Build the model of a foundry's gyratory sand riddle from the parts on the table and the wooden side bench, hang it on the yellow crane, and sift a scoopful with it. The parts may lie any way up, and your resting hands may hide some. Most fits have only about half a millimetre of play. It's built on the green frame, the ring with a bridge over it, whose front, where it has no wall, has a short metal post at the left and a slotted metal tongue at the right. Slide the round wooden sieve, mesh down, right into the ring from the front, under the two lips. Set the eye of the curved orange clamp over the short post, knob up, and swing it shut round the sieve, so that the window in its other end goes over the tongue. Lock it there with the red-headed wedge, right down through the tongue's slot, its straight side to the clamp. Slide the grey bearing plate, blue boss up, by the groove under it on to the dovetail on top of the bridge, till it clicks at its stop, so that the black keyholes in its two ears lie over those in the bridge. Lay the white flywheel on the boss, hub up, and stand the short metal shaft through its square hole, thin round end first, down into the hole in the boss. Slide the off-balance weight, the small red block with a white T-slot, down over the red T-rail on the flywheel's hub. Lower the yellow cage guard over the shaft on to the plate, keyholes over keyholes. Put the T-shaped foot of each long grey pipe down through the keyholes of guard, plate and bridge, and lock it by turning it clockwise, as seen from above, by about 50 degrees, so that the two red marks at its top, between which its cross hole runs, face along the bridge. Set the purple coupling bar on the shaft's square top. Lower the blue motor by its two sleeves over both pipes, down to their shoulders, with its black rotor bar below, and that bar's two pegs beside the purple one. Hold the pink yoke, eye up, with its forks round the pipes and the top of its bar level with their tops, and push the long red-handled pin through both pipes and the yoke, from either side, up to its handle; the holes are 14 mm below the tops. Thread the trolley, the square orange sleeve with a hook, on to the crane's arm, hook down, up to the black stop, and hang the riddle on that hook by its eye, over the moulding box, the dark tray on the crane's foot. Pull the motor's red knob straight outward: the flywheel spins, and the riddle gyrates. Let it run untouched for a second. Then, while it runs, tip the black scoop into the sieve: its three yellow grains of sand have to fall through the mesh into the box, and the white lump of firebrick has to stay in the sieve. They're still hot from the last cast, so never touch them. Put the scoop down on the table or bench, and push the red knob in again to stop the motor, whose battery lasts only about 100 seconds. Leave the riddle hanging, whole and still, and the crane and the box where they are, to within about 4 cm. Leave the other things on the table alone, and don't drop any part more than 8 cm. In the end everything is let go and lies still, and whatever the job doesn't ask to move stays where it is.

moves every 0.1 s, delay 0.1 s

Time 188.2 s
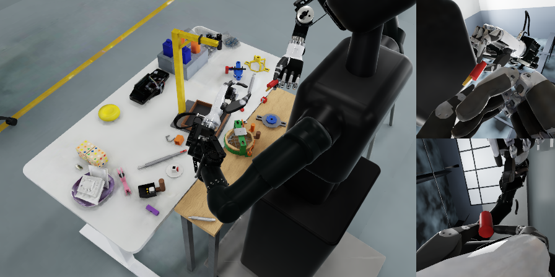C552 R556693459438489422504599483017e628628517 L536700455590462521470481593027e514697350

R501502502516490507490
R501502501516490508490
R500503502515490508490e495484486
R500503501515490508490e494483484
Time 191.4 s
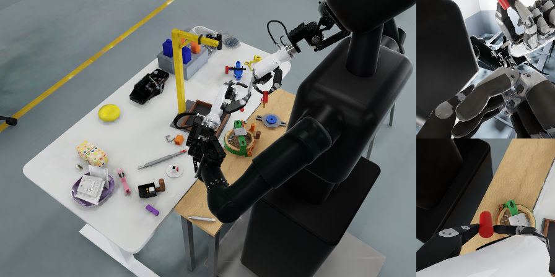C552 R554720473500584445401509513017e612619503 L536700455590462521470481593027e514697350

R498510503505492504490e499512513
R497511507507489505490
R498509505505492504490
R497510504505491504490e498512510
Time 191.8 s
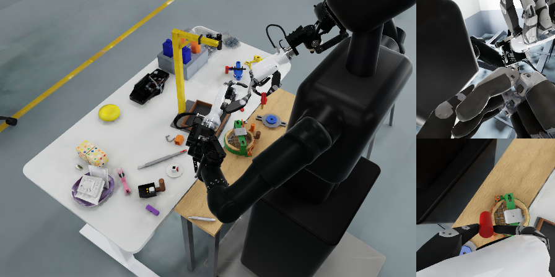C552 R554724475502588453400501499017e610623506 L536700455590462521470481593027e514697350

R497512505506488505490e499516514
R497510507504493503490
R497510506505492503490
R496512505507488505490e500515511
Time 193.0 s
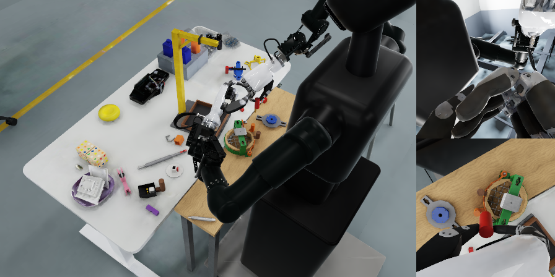C552 R550737481502597477412491454017e609638516 L536700455590462521470481593028e514697350

R496513505506489502490e503517509
R497514509505491502490
R497509505503495501490
R496509503503494501490
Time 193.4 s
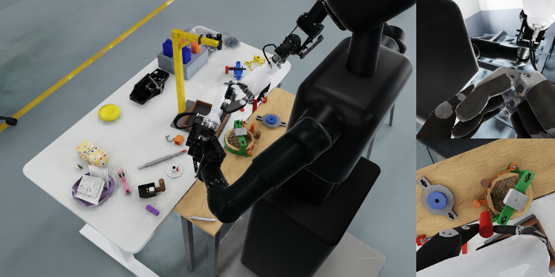C552 R548742483502599485419493441017e608644518 L536700455590462521470481593028e514697350

R496512504504492501490e501515505
R496514506505491502490e502518507
R498514508504494501490
R495512505503494501490
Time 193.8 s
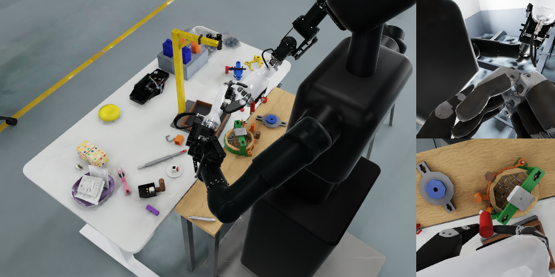C552 R547747485502600491427495432016e607649519 L536700455590462521470481593028e514697350

R494511503503494501490
R494512504503495501490e500516504
R495511503502495501490e503518505
R498512506502497500490
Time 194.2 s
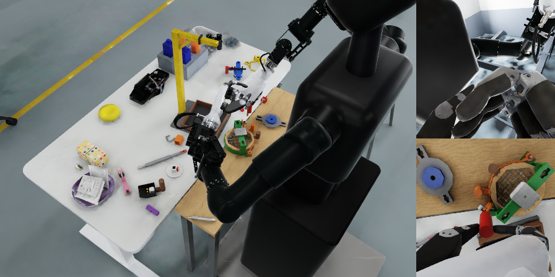C552 R545751486500600496433497426016e606653519 L536700455590462521470481593028e514697350

R497510505502497500490
R496508502501497500490
R497508501e502513503
R497507501501498500490e504513504
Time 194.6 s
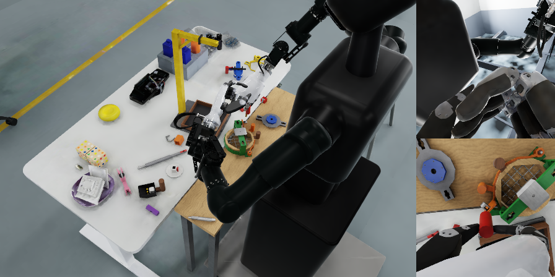C552 R543754488500600498436499423016e605657519 L536700455590462521470481593028e514697350

R500508504
R498506503501499501490
R497505501
R497505500
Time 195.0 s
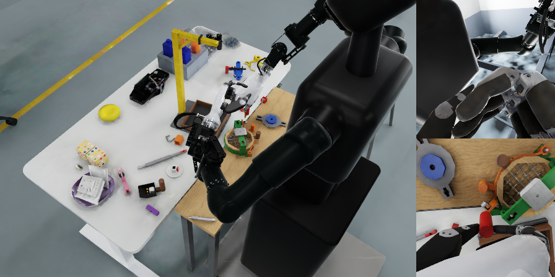C552 R543757489500600499437500422016e606661520 L536700455590462521470481593028e514697350

R498505500500498500490e503510502
R499503500e505510503
R501505502
R500505501
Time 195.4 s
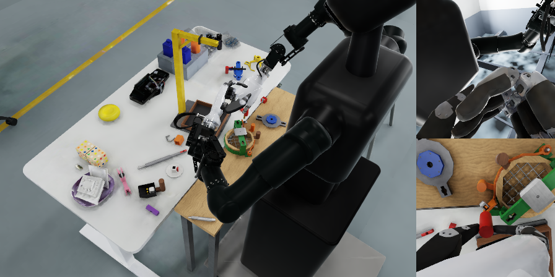C552 R543758489500600499439500421016e606664521 L536700455590462521470481593028e514697350

R499505500
R498504500
R498504500
R499505499e504509502
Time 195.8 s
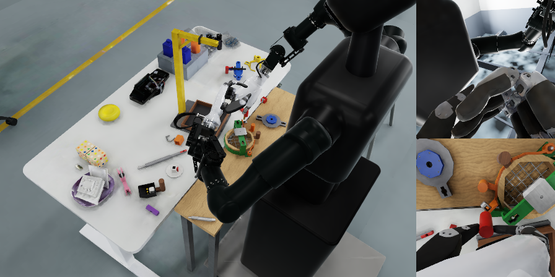C552 R542760490500600500439500421016e607665521 L536700455590462521470481593028e514697350

R500505499e505510502
R502506501
R500503501
hold
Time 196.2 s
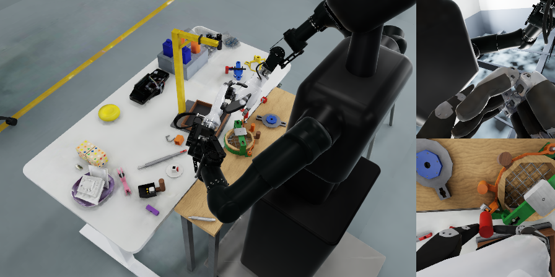C552 R543762490500600499439500421016e607668521 L536700455590462521470481593028e514697350

hold
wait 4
L494501491499496493500
L487502481498492487500
L488509482496491485500
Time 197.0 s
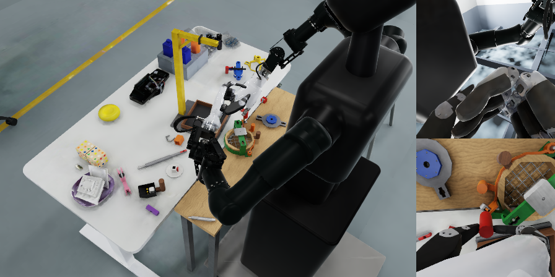C552 R542762490500600499439500421016e607668521 L534700453586456525465484592028e516698348

L493511487495491484500e523510479
L496512490495491484500e526512481
L497511491495491484500
L497511493494491484500
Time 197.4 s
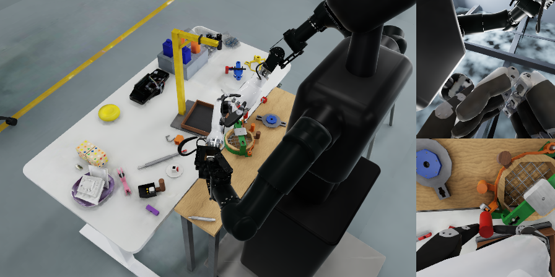C552 R542762490500600499439500421016e607668521 L531703448570440539451499587028e523700339

L498512493493492484500
L499513494492493485500
L499513494491493485500e519500485
L500512494491493485500e519499486
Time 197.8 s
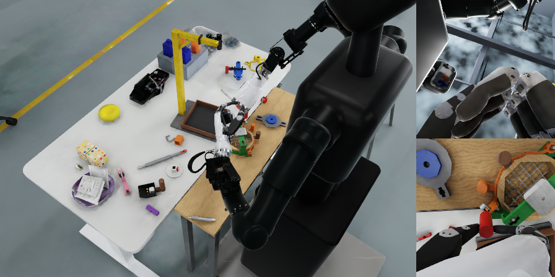C552 R542762490500600499439500421016e607668521 L529708445550431552443520580028e529699333

L499511495492493484500
L500511495491494484500
L501512495491494485500
L502512496491495485505
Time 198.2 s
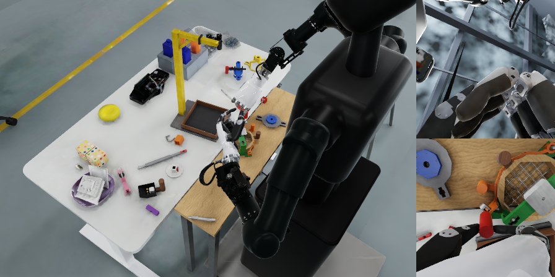C552 R542762490500600499439500421016e607668521 L528712444527429565443542570028e535698328

L501512496490495485505
L501511497490495485500
L501511497490496485500
L501511497490496485500
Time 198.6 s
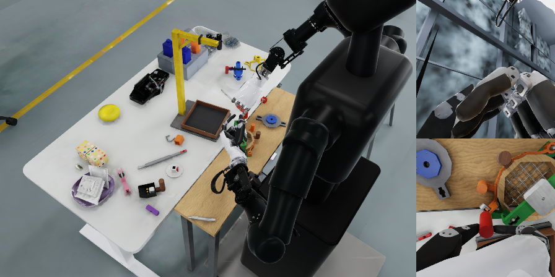C552 R542762490500600499439500421016e607668521 L528717442506435576450564558030e537695325

L501510497490496485500
L502510498490496485500
L502510498490496485500
L502510498490497485500
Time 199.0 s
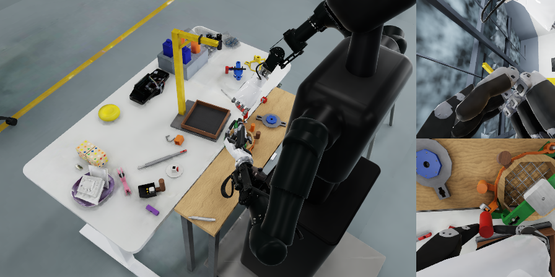C552 R542762490500600499439500421016e607668521 L528722442486447584463581545030e538693323

L501510498490497485500
L501510499491497486500
L501509499491497486500
L501509500491497485500
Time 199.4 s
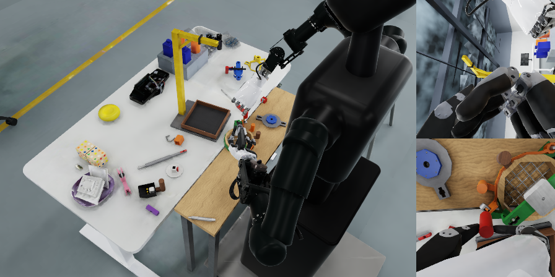C552 R542762490500600499439500421016e607668521 L528727441471465589481593530030e537692323

L501508501491497485500
L501508501491497485500
L501508501492497485500
L501509501492497485500
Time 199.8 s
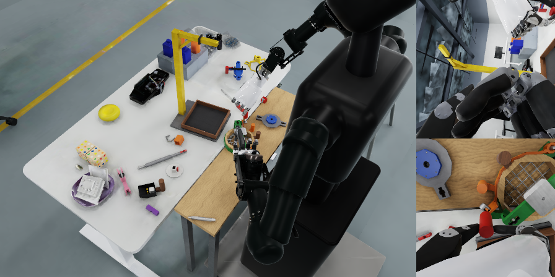C552 R542762490500600499439500421016e607668521 L528732440461486591503599516030e535694325

L501510501492497485500
L500510502492497485500
L499511501491497486500e457477515
L498511501491497487500e464480516
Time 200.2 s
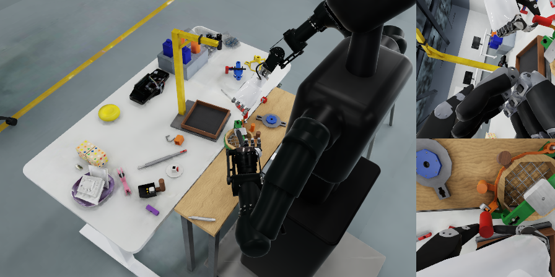C552 R542762490500600499439500421016e607668521 L529736441455508589527596506030e528693329

L498511501491497487500
L498511501492497486500
L499512501492497485500
L499512501492496485500
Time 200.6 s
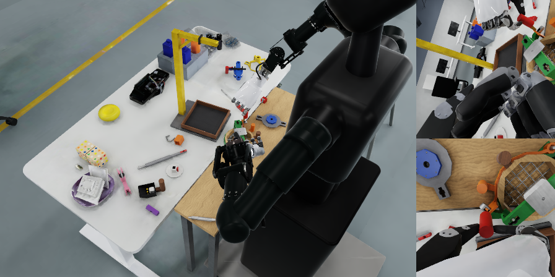C552 R542762490500600499439500421016e607668521 L530741441455529585549587496030e518688335

L499512502492496486500
L499513502493496485500
L500513503493495485500
L501513503493495484500
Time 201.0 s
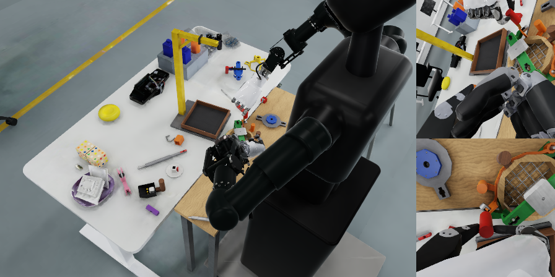C552 R542762490500600499439500421016e607668521 L531746442459548577569572491030e512685341

L501513503494495485500
L501513503494495485500
L503514503494494484500e490496517
L502514504495494484500
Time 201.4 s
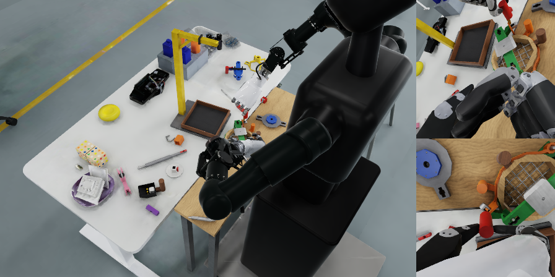C552 R542762490500600499439500421016e607668521 L532752443466564569585553492030e508684347

L502514504495494484500
L504514504495493484500
L504515505495493485500
L506516506495492484500
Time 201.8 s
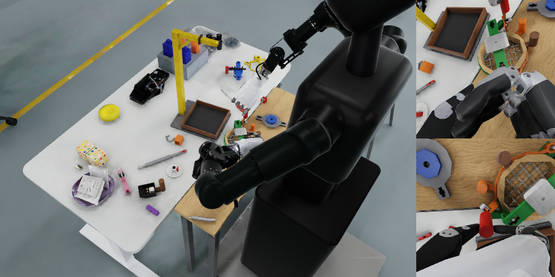C552 R542762490500600499439500421016e607668521 L533758444477576561595530499030e505685353

L505515506496492485500
L504510503498496491500e495499516
L504508504498498495500e496498515
L504507506498498496500
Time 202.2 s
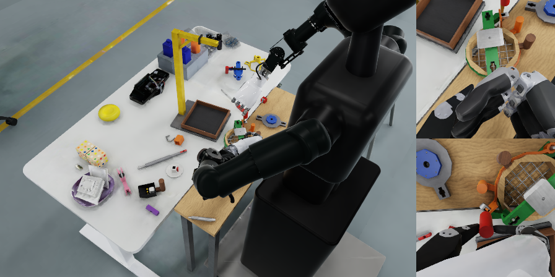C552 R542762490500600499439500421016e607668521 L536763446486582555599513506030e504686360

L504506506499497495500
L504505505500497495500
L504505504499498496500e498500511
L504505504499498496500e497498513
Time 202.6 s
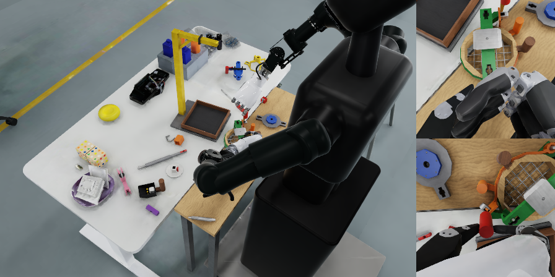C552 R542762490500600499439500421016e607668521 L537765448489584554599507510030e504688363

L503505504499499497500
L503504503499499498500
L502501502
hold
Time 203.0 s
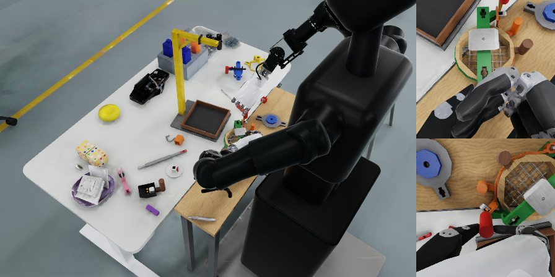C552 R542762490500600499439500421016e607668521 L538767450491585553599503512030e504688367

hold
hold
L500505502499499499500
L500510505498498497500
L500511505498499497500
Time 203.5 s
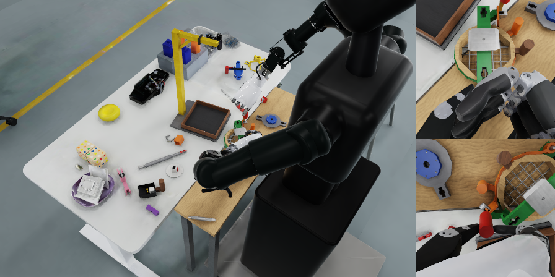C552 R542762490500600499439500421016e607668521 L538768451491585552599502513030e504689368

L500508504
L499507504499500499500
L500506503
L499505504
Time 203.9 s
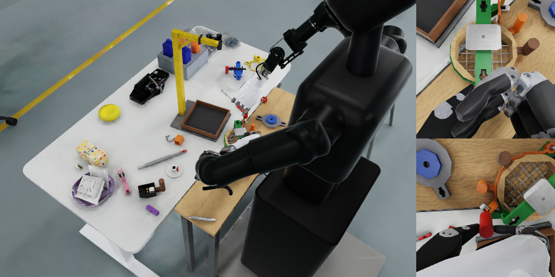C552 R542762490500600499439500421016e607668521 L538772452493586550599500514030e505692371

L499506504
L499505504
L500502502500500500467
L500499501500500500467
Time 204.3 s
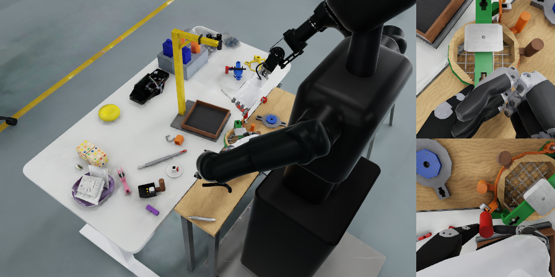C552 R542762490500600499439500421016e607668521 L538774453493587550599500514026e505692374

L500499500500500500483
L500499500500500500483
L500499500500500500483
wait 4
R501499500
R503499501
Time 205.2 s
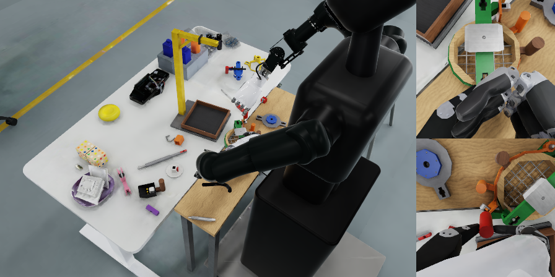C552 R542762489500600499439500421016e607668521 L538774453493587549599500514022e505692374

R503499501
hold
hold
hold
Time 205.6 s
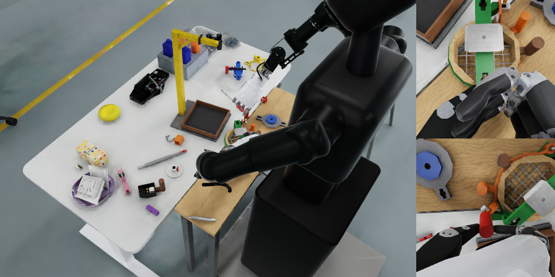C552 R543762490500600499439499421016e608668521 L538774454493587549599500514022e505692374

hold
hold
hold
R500500501
R500500502
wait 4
R500501500
R500501499
R500503499
R500504499
R500505499
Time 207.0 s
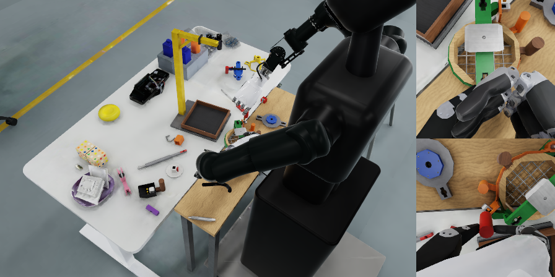C552 R543762490500600500439500421016e608668521 L538774454493587549599500514022e505692374

R500506499
R501505499
R501504499e504507501
R500504499e504507501
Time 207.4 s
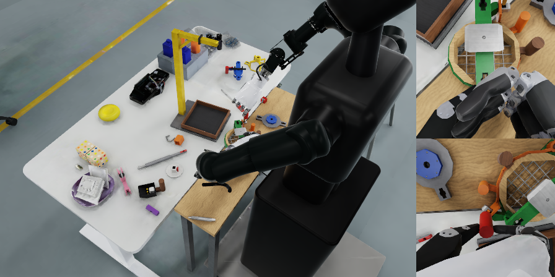C552 R543764490500600500439500421016e608670521 L538774454493587549599500514022e505692374

R502507500
R501506500
R500504500
R500504499
